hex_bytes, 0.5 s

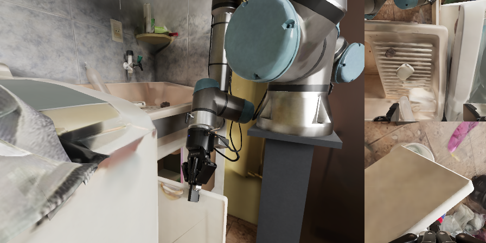R 27 267 386, -15 84 -53, 49 -40 -78, 0. L -92 -304 556, -38 89 24, -53 0 -85, 88. Camera 660, 0 20 98, 100 0 0

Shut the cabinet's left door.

90B75573B7DB7AD8D2FF3800800800800800800000
